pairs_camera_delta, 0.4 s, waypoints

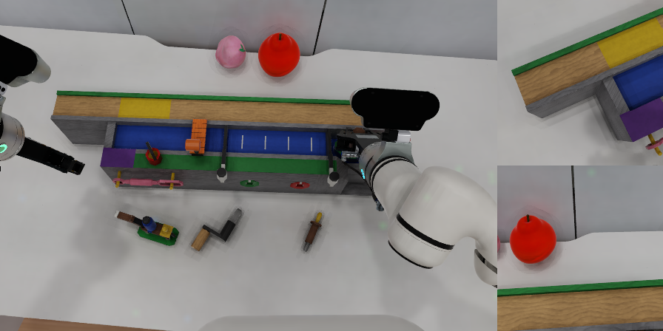R 181 -51 713, 3 -32 95, 100 4 -2, 22. L -281 -7 651, 9 18 98, 91 38 -15, 40. Camera 771, 0 -38 -93

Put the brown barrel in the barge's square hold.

R: position x=-1 y=+4 z=+5 rotation rx=-0.3 ry=-0.1 rz=+0.1 grip=-12 | L: position x=+0 y=+0 z=+0 rotation rx=+0.0 ry=+0.0 rz=-0.1 grip=-1
